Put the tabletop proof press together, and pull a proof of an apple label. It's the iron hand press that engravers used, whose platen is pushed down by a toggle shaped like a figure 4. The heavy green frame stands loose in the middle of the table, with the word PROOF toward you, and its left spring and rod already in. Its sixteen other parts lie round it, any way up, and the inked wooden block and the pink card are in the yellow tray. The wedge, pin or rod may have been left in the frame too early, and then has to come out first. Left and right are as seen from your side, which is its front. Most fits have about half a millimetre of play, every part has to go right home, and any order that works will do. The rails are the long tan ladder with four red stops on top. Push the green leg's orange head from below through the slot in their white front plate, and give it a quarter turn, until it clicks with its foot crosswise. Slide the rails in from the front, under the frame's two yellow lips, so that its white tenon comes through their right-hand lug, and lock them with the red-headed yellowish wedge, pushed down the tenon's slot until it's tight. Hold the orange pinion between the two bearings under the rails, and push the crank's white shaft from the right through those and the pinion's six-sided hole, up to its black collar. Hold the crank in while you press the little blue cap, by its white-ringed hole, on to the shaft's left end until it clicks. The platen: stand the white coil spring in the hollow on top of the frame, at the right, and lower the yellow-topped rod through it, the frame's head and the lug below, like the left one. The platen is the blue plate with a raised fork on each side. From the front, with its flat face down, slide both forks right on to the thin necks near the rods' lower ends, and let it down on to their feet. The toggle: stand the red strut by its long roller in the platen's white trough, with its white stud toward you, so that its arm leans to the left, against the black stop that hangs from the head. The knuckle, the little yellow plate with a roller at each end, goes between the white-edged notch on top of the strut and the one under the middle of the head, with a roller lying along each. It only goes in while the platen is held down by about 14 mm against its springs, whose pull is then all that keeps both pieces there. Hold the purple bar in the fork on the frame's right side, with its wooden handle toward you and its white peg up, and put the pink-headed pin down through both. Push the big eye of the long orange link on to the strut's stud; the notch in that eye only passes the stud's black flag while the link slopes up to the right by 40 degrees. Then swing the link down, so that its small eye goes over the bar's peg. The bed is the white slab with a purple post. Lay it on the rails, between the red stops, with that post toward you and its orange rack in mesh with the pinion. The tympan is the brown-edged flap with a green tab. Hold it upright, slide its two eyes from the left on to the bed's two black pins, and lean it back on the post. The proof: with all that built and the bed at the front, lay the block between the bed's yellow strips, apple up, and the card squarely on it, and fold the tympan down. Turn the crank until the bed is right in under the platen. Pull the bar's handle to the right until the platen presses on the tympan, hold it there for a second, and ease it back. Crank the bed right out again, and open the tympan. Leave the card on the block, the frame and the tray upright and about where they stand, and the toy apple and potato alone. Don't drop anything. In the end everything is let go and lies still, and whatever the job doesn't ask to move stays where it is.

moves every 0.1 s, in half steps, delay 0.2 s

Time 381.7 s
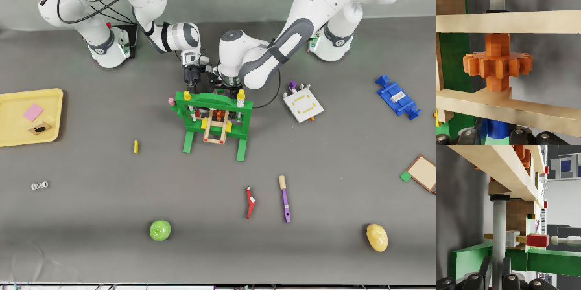C572 R463747376503528404495404472012e410621430 L506749370502595468513531594022e593612414

R542498495502494496490 L435498510505506518490
R542498495500494496490 L435496510505506518490
R542496495500494496490 L435494512505506518490
R544496497500494496490 L435492514505506518490
R544496497502494496490 L437492516505506518490
R546494497502494496490 L437492520505506518490
R546494499502494496490 L439490520505506518490
R546494499500494496490 L438488522505506518490
R546494499500492496490 L440484524505506518490
R546494499500492496490 L440482526505506518490
R546494499500492496490 L442480530505506518490
R546494499500492496490 L442478532505506518490
R546494499500492496490 L442478534505506518490
R546494499500492496490 L444480535505506518490
R546494499500492496490 L444480535505506518490
R546494499500492496490 L444480535505506518490
R546494499500492496490 L444480535505506518490
R546494499500492496490 L444480535505506518490
R546494499500492496490 L444480535505506518490
R546494499500492496490 L444480533505506518490
R546494499500492496490 L444480533505506518490
R546494499500492496490 L444480533505506518490
R546494499500492496490 L444480533505506518490
R548494499500492496490 L444480533505506518490
R548494499500492496490 L442480532507506518490
R548494499498492498490 L442480534507506518490
R548494499494492498490 L442480534511506519490
R548494499492492497490 L442480534513506517490
R548494499488492499490 L442480534517506517490
R550494499484492499490 L440480534521506515490
R550494499484492499490 L440480536523508515490
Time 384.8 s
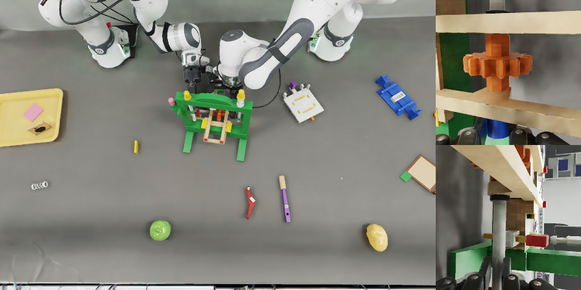C572 R463747376503526403496404474012e411622430 L506748370502595469512531594022e593612414

R550494499484492499490 L438480536521508513490
R550494499490492497490 L438480536517508513490
R552494499494490496490 L436478536511508513490
R552494499502490494490 L435478538505508514490
R552494499510490493490 L433478538499508514490
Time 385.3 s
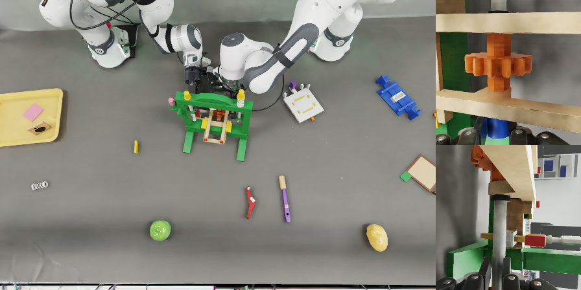C572 R463747376502517402498402483012e415626430 L506749370501597475511525596022e594612413

R554494499514490493490 L431476538495508516490
R554494499519490491490 L431476540489508517490
R554494499519490491490 L429476540491506517490
R554494499519488491490 L429476542493506518490
R554494499510488495490 L427476541501508516490
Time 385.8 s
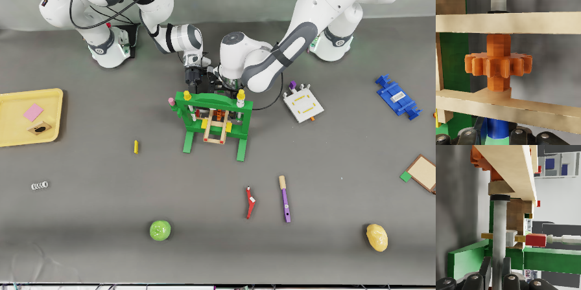C572 R463747376501519402497402481012e415626430 L506748370501596471512528595022e594612413

R554494499504486496490 L427476541507508516490
R554492499500486496490 L427476541513508515490
R554492499496486498490 L425476543515508515490
R554492499496486498490 L425476543517508515490
R554492499494486498490 L425476541517508515490
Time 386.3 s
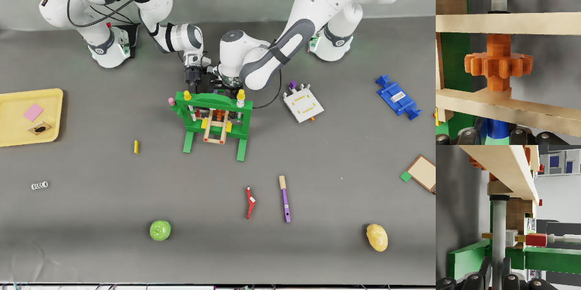C572 R463747376500521402496402479012e414625430 L506748370502595470511530595022e593612414

R554494499494486498490 L425476541515510515490
R554494499496486498490 L425476541513510515490
R554494499496486498490 L425476541511508515490
R554494499498486496490 L425476541511508515490
R554494499498486496490 L425476541511508515490
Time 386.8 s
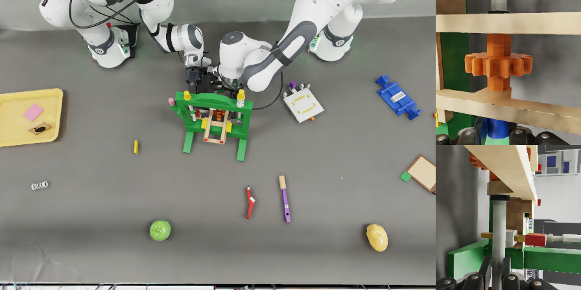C572 R463747376500519402497402481012e415625430 L506748370502596472511527596022e593612414

R554494499498486496490 L425476541511508515490
R554494499498486496490 L425476541511508515490
R554494499498486496490 L425476541511508515490
R554494499498486496490 L429478540511508515490
R552494499500486496490 L431478538509508515490
R548494499500488496490 L440480534509506513490
R544496497500488498490 L450484529507506510490
R540496497500488498490 L458488523505504508490
R538496496500490498490 L467490518504504506490
R536498496500490498490 L473492514504502506490
R534498496500490498490 L473492514504502504490
R534498496500490498490 L479494511
R532498496500490498490 L483496509502502502490
R532498496500490498490 L490496505
R532498496500490498490 L492498505
R532498496500490498490 L494498504500500500490
R532498496500490498490 L496500502
R532498496500490498490
R532498496500490498490
R532498496500490498490
R532498496500490498490 L496500502
R532498496500490498490 L496498502
R532498496500490498490 L496498502
R532498496500490498490 L496498502
R532498496500490498490 L496498502
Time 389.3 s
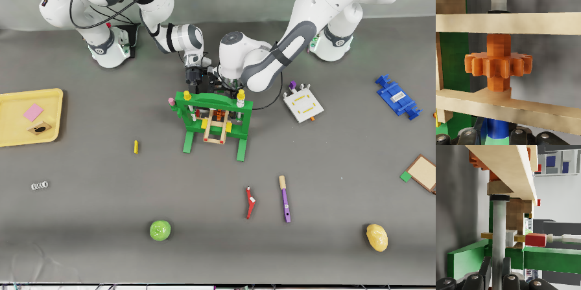C572 R463747376500519402497402481012e415626430 L506749370502596472511527596022e593612414

R532498496500490498490 L498498502500500500514
R532498496500490498490 L500500500500500500507
R532498496500490498490 L500500500500500500507
R532498496500490498490
R532498496500490498490 L504500498
R532498496500490498490 L506502496
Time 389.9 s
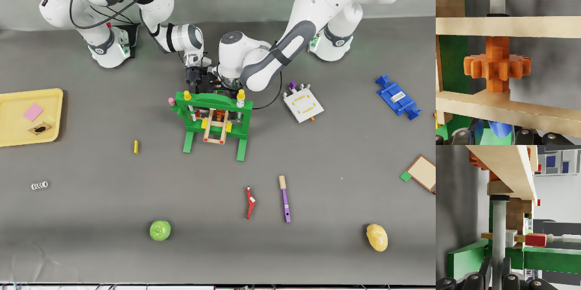C572 R463747376500519402497402481012e415626430 L505748370502596472511527595030e593612414

R532498496500490498490 L508500495
R532498496500490498490 L508500497
R532498496500490498490 L510500499
R532498496500490498490 L514498501
R532498496500490498490 L516498501
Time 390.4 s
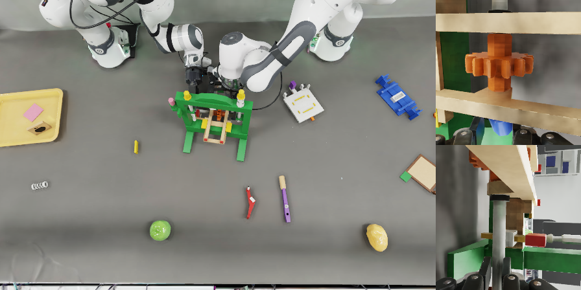C572 R463747376500519402497402481012e415626430 L506749369503596472511528595029e593612414

R532498496500490498490 L516498503
R532498496500490498490 L516496505
R532498496500490498490 L514496505
R532498496500490498490 L512496505
R532498496500490498490 L512494505
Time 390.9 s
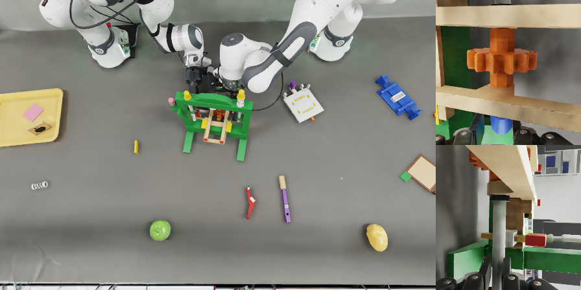C572 R463747376500519402497402481012e415626430 L507749369503596472511528596029e593612414

R532498496500490498490 L512494507
R532498496500490498490 L512494505
R532498496500490498490 L512494503
R532498496500490498490 L508492503
R532498496500490498490 L504494502
R532498496500490498490 L500496504
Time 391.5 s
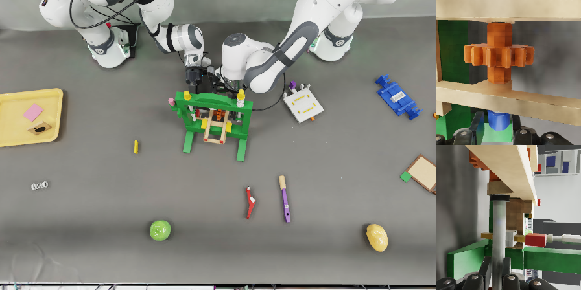C572 R463747376500519402497402481012e415626430 L508749369502596472510527596029e594611414

R532498496500490498490 L496498504
R532498496500490498490 L496500504
R532498496500490498490
R532498496500490498490
R530498496500490498490
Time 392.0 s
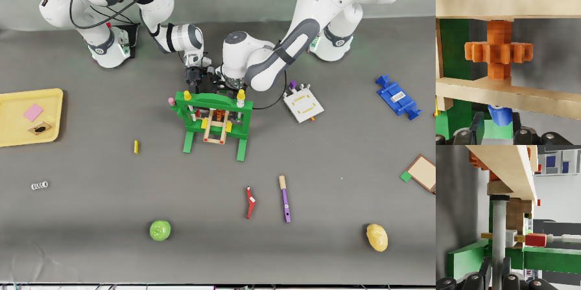C572 R463747376500519402497402481012e415626430 L509748370502596472511528595029e594610415

R532498496500490498490
R532498496500490498490
R532498496500490498490
R530498496500490498490
R532498496500490498490
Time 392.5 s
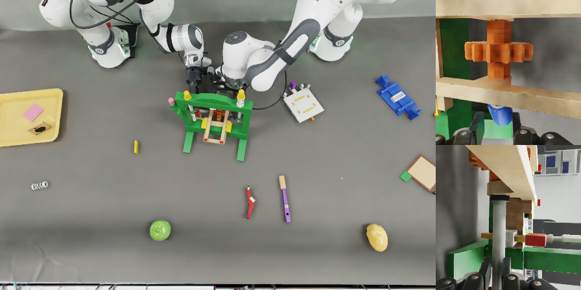C572 R463747376500519402497402481012e415626430 L509748369502596472511528595029e594610415

R532498496500490498490
R532498496500490498490
R532498496500490498490
R530498496500490498490
R530498496500490498490
R532498496500490498490
R532498496500490498490
R530498496500490498490
R530498496500490498490 L498502498500500500512
R530498496500490498490 L498502498500500500512
R530498496500490498490 L498502498500500504512
R530498496500490498490 L500502498502500506500
R530498496500490498490 L500502498501500512500
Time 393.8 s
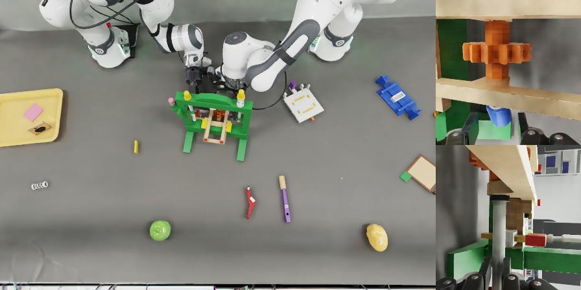C572 R463747376500519402497402481012e415626430 L509748370502596472511527596041e594611415

R530498496500490498490 L498504498503502518500
R530498496500490498490 L502506502503502522500
R530498496500490498490 L506508504503504522500
R530498496500490498490 L510508505500504524500
R530498496500490498490 L510506503500504524500
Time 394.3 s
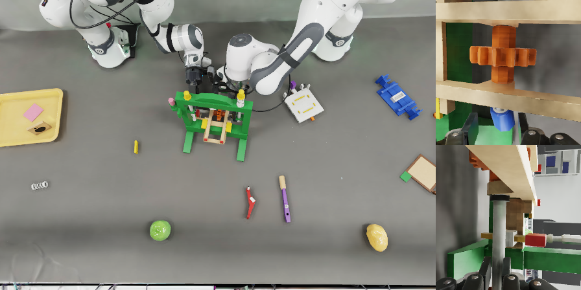C572 R463747376500519402497402481012e415626430 L508749369495597475509526596041e596611414

R530498496500490498490 L512504505500504524500
R530498496500490498490 L512502505500502524500
R530498496500490498490 L511502509500500526500
R530498496500490498490 L509502511500500526500
R530498496500490498490 L509502513500500524500
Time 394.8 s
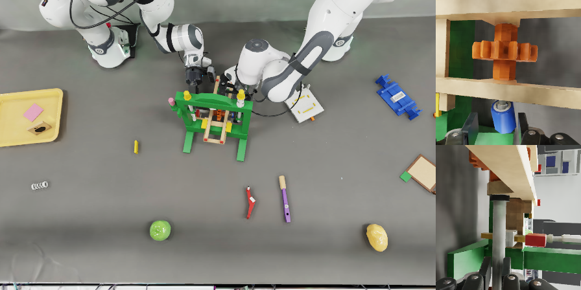C572 R463747376500519402497402481012e415626430 L508750368482596477508524597041e599611412

R530498496500490498490 L509502515502500524500
R530498496500490498490 L509502515504500524500
R530498496500490498490 L507504516504500524500
R530498496500490498490 L505506518505500522500
R530498496500490498490 L501506520505500520500
